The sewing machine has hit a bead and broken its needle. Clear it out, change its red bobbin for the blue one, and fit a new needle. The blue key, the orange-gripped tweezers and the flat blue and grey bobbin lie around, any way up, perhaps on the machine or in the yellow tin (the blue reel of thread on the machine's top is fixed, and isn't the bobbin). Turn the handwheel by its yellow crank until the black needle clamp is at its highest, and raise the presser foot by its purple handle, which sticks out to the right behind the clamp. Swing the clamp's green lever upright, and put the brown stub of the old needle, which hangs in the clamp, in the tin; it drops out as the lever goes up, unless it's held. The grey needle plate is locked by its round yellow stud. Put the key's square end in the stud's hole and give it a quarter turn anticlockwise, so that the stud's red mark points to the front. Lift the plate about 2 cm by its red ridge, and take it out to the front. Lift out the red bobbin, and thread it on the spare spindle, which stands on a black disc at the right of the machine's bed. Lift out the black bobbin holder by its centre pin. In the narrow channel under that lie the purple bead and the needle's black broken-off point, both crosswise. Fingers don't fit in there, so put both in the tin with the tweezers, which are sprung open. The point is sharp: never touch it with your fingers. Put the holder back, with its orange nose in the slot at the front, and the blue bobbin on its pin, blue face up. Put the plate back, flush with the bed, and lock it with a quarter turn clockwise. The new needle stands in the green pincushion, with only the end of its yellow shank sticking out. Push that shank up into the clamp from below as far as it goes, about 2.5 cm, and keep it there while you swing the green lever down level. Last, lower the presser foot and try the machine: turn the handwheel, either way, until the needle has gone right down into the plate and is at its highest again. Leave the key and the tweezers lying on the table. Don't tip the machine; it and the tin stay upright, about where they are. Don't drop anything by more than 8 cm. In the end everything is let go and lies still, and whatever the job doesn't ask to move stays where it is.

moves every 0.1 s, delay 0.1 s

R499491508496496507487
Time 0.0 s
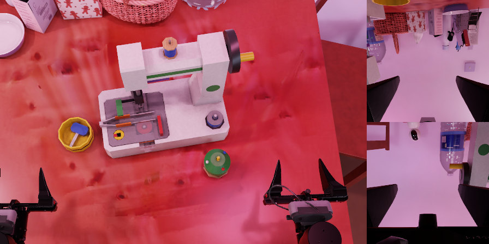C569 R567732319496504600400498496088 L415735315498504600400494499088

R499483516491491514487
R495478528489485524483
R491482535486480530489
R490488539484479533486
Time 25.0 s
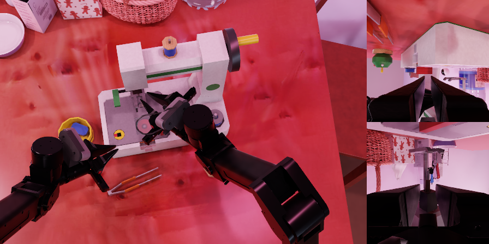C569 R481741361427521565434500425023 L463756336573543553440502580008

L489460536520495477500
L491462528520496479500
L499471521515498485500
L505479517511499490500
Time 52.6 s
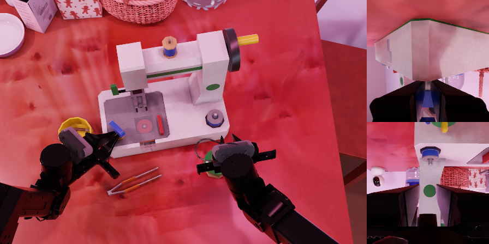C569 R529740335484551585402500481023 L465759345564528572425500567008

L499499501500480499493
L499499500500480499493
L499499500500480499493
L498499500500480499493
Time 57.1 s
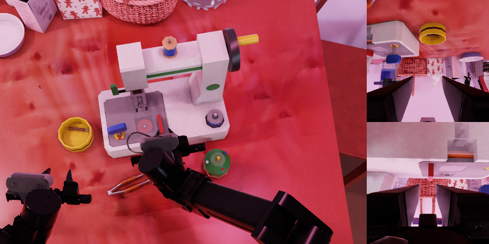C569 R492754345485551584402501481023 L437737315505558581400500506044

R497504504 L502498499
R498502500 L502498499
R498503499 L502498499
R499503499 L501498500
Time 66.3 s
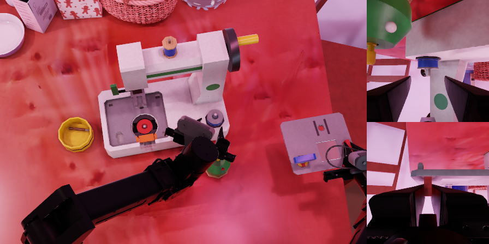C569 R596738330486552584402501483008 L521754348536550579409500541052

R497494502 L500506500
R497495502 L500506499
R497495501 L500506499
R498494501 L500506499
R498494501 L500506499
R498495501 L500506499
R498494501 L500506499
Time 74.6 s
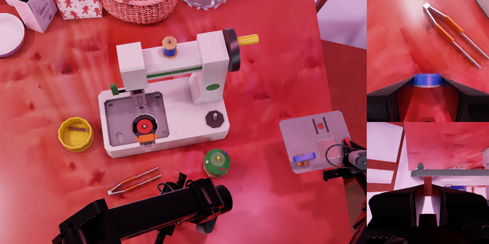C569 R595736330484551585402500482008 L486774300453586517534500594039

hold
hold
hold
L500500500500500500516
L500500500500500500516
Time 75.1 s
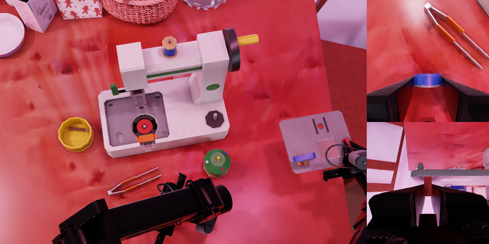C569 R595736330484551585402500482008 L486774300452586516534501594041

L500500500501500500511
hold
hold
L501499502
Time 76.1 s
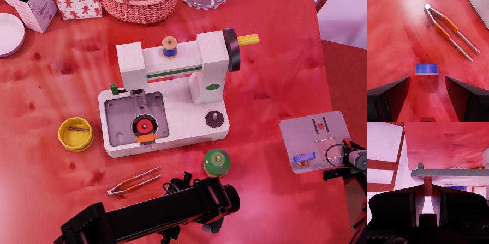C569 R595736330484551585402500482008 L490767300454587516530498595054

L499471518514470483500
L497475523516466481495
L496479526517465480495
L496484527517466480495
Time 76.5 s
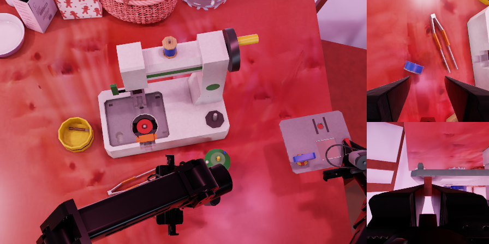C569 R595736330484551585402500482008 L489757306465592517492479598051

L497485529517466479500
L497488531518466479500
L497490533518465479500
L496493535519465480500
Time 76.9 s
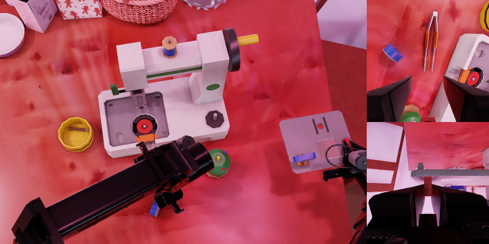C569 R595736330484551585402500482008 L486753315479595523447469579048

L496495537519465480500
L496497538519466479500
L496499540520465479500
L496502542520465479500
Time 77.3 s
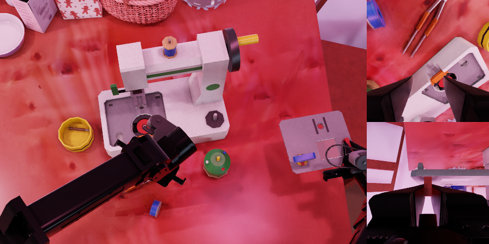C569 R595736330484551585402500482008 L483753326487593535413472542048

L496504543520465479500
L497505542519467481500
L498506542518469482500
L499507535514479488500
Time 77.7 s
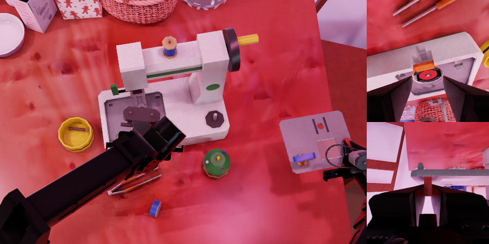C569 R595736330484551585402500482008 L480757340490587549401489498048

L500504530510487492500
L501499519507494496500
L500495512505497498500
L500494508504498499500
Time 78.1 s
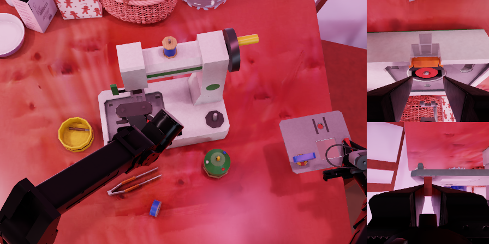C569 R595736330484551585402500482008 L480761347489584554401498484048

L500494507504498499500
L500494507504498500500
L500494506504498500500
L500494506504498500500
L500494506504499500500
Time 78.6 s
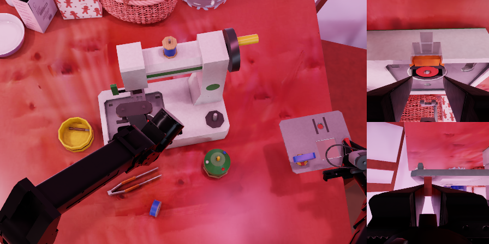C569 R595736330484551585402500482008 L480761347489584554401498483048

L499495506504499500500
L499495506504498500500
L500494506503498500500
L500494506504499500500
L499495505504499500500
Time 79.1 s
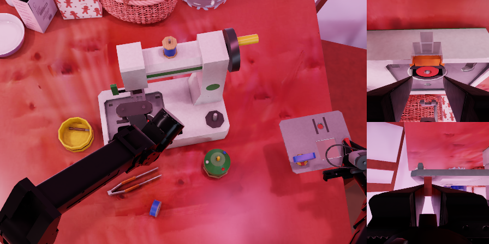C569 R595736330484551585402500482008 L480761347489584554401498483048

L499495505504499500500
L500493506504498499500
L500493506504498499500
L500493506504499499500
L500492506504499499500
L500493506504499499500
L500493506504499500500
L500493506504499500500
L500493506504499500500
L500493506504499500500
L500493506503499500500
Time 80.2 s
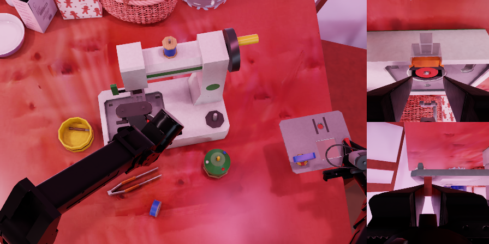C569 R595736330484551585402500482008 L480761347489583554402498483048

L501494505503499499500
L500497503
L499498502
L499498502
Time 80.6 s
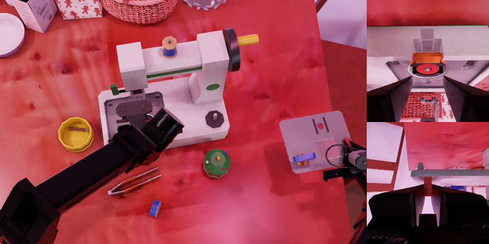C569 R595736330484551585402500482008 L480760348489582556402499482048

L500498502
L499498503
L499498502
L500499502
L500499501
L499498502
L499499502
L500499501
L500498501
L499499501
L499505507
L498512512
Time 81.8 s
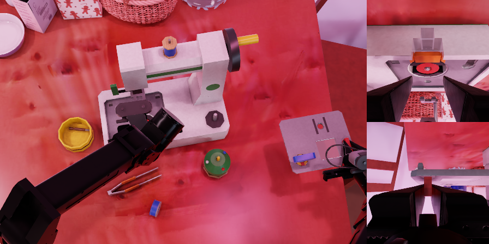C569 R595736330484551585402500482008 L480760349489582556402499482048

L498514512
L499512507
L501510504
L501511503
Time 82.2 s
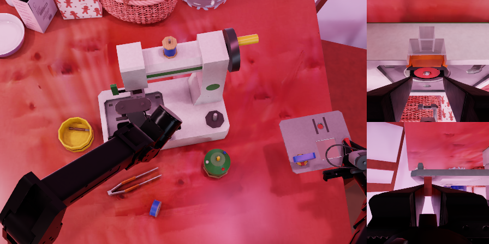C569 R595736330484551585402500482008 L479764352489582557402499481048

L501508502
L500504501
L500502500499500500492
L500502500499500500492
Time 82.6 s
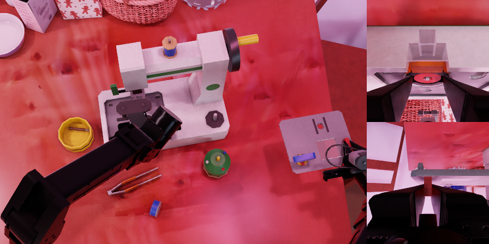C569 R595736330484551585402500482008 L479766352489581557402499482046

L501501500499500500484
L500502500499500500485
L500502500500500499487
L500502500500500499492
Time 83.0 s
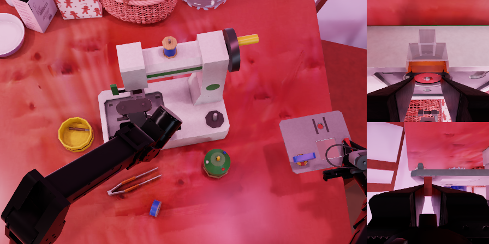C569 R595736330484551585402500482008 L479766352488582557402499481039

L500502500499500500492
L500501500499500500492
hold
hold
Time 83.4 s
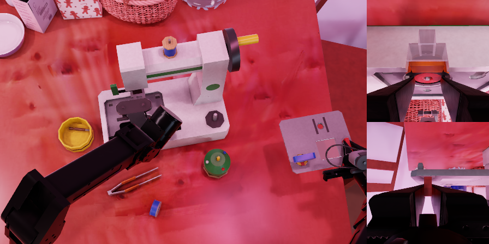C569 R595736330484551585402500482008 L479766352488582557402499481039

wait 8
L500494500
L500486500
L501480499
L501476499
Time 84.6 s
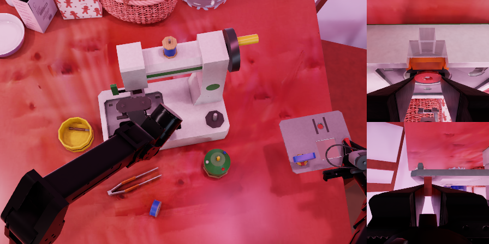C569 R595736330484551585402500482008 L479764352489583555402499482039

L514472497501506500490
L527469495501511500490
L543470496501516500490
L550473498501518500490
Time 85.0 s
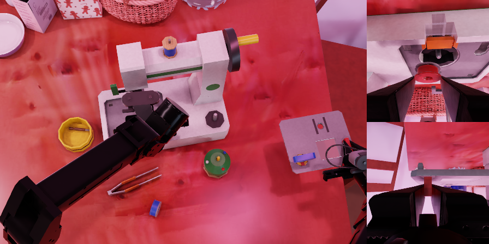C569 R595736330484551585402500482008 L487753352495582557400500491039

L553480500500518501490
L553483501500518502490
L553488503500518502490
L552492504500518502490
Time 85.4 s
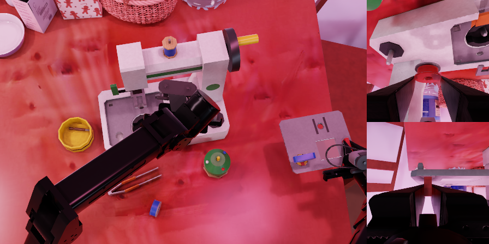C569 R595736330484551585402500482008 L508745354508582557401501514039

L542500505500515502490
L533505505500511502490
L518509503500506502490
L507511500
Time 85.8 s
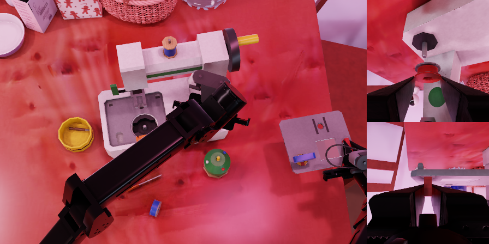C569 R595736330484551585402500482008 L523746356517582555405500530039

L502505500
L503501501
L503499501
L503498501
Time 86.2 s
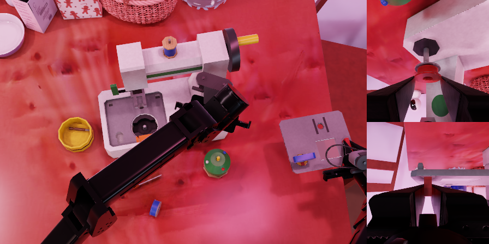C569 R595736330484551585402500482008 L524748356516583554405499531039

L503498501
L503498501
L502498501
L502498501
L502498501
L502497501
L503497501
L503498501
L502498501
L502499501
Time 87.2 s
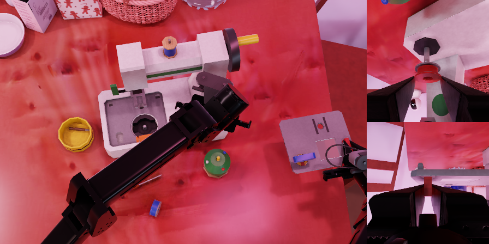C569 R595736330484551585402500482008 L524748356517583554405499531039

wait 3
L501502500
L501504500
L500505500
L501502501500500499490
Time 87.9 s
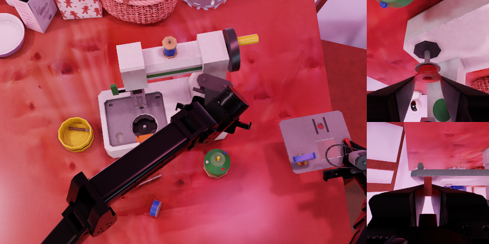C569 R595736330484551585402500482008 L524750356517583554405499532039

L501501501
L501502501
L500505501
L500506500
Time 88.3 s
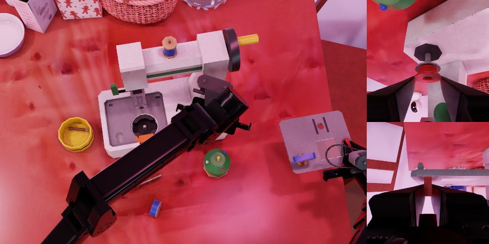C569 R595736330484551585402500482008 L525752356517583553405499532039

L500508501
L500508501
L501508501
L501508501
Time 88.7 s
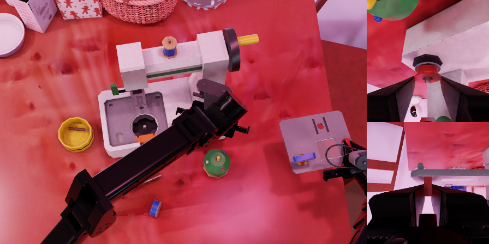C569 R595736330484551585402500482008 L524757356516583553405498532039

L501503501
hold
hold
hold
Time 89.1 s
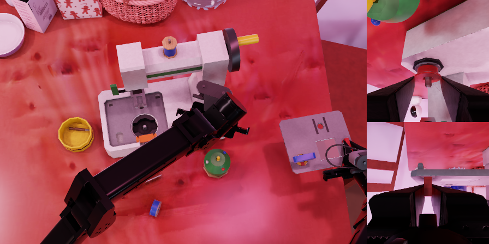C569 R595736330484551585402500482008 L525758356517583554405499532039

L499500500500500499517
L499500500500500499517
L500500501500500500512
L500497501
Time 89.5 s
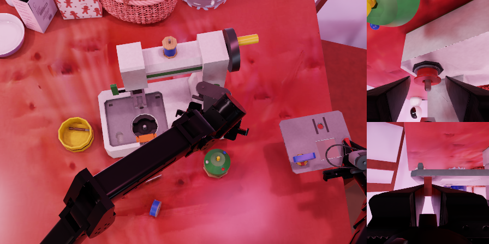C569 R595736330484551585402500482008 L524759356517583553405499532055

L500497501
hold
hold
L497489495
L496478490
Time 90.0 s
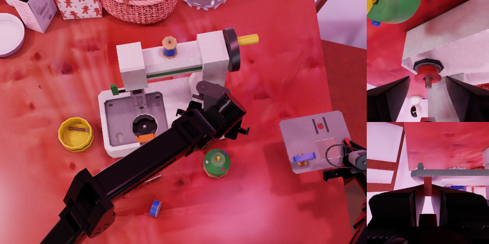C569 R595736330484551585402500482008 L525758356518583553405500532055

L492470485501500500493
L488469483501500499493
L469478485502502500483
L453487486502504500486
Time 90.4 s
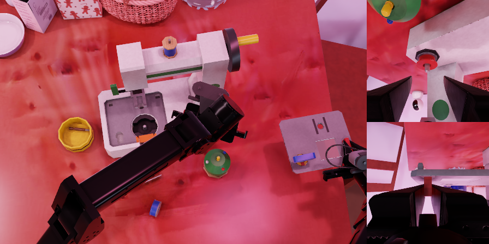C569 R595736330484551585402500482008 L521749350519583553406500534046

L447494491503507498482
L447498496504507496488
L449505499505508497489
L451508500505508497494
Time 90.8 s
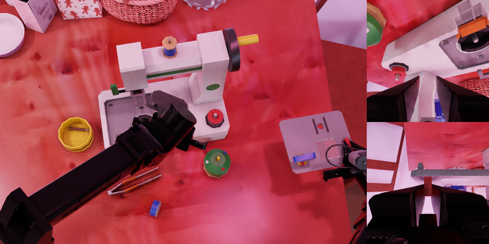C569 R595736330484551585402500482008 L498749345522582553408499539024

L456513506504508497500
L461517511504508497500
L477518513504507498500
L489514513503505498500
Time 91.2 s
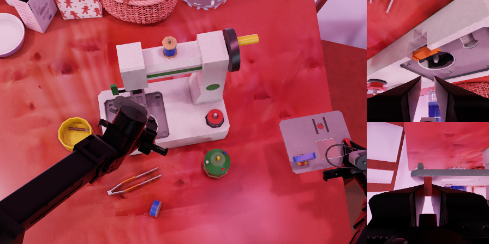C569 R595736330484551585402500482008 L480756346528580554411500546020

L500505509503503498500
L501501504
L502497501
L502498500
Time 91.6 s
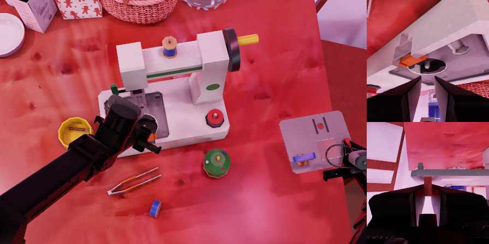C569 R595736330484551585402500482008 L478759349530578555413500549020

L501498500
L501498500
L501498500
L501498500
L501498500
L501498500
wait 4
L503508504
L506516508
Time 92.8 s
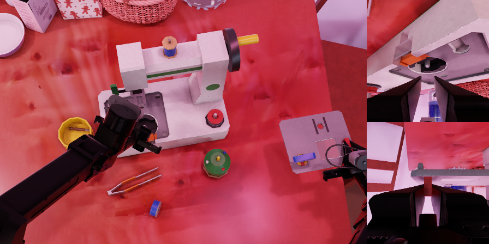C569 R595736330484551585402500482008 L478759349531578555413500549020

L505517507
L504511506
L503508505
L502510504
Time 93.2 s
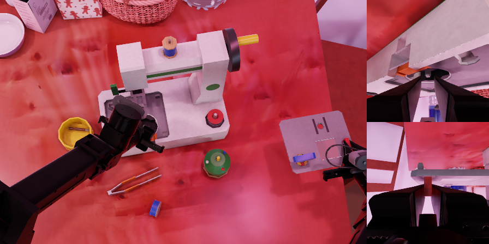C569 R595736330484551585402500482008 L480764351531578555413500549020

L501507502
L500504501
L500502500499500500492
L500502500499500500492
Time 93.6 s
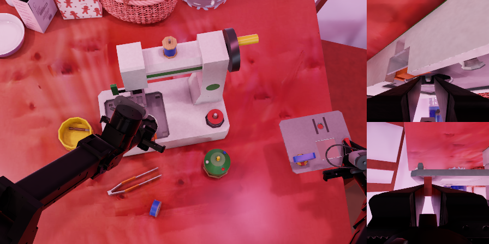C569 R595736330484551585402500482008 L480766352531577555413500549019

L499502500499500500489
L499502500499500501490
L500502500499500501492
L500502500499500500495
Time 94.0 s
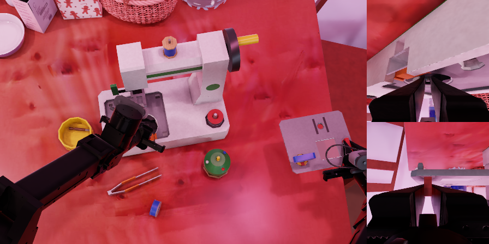C569 R595736330484551585402500482008 L480766352531577555413500549009

L500502500499500500495
hold
L499502500
L499502500
L500502500
L500502500
L499502500
L499502500
L500502500
L500502500
L499502500
L499502500
L500502500
L500502500
L500495500
L500488500
L500483500
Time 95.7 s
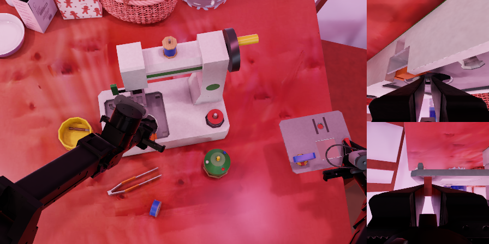C569 R595736330484551585402500482008 L480765352531578554413500549009

L500481500
L503484496
L506485492
L515489492
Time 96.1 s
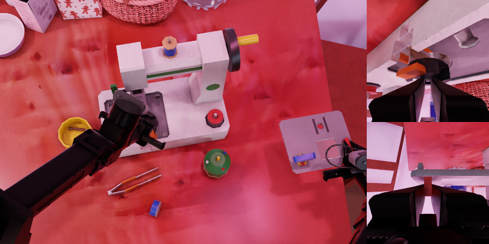C569 R595736330484551585402500482008 L481759351532578554413500550009

L522491494
L530496501
L534501505
L535502508
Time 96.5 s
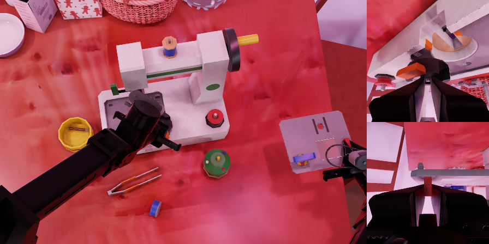C569 R595736330484551585402500482008 L492755350533577554414501551009

L535501508500498500491
L530502507
L525505506
L513508505
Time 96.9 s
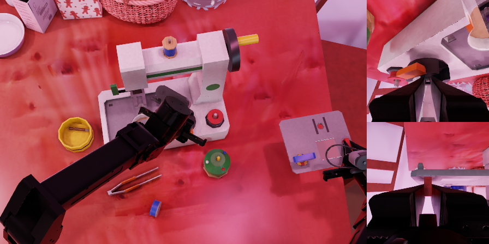C569 R595736330484551585402500482008 L506755353534577554414501551009

L504511503
L499507503
L499503503
L499501502
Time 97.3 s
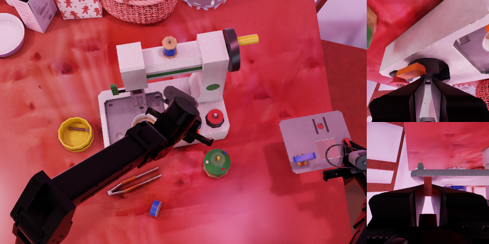C569 R595736330484551585402500482008 L509758353533578554414501551009

L499501502
L499502502
L499502502
L499501502
L498502502
L498502502
L499502502
L499501502
L499501502
L499501502
L499500501
L500500500
L500500500501499501514
L500500500501499501512
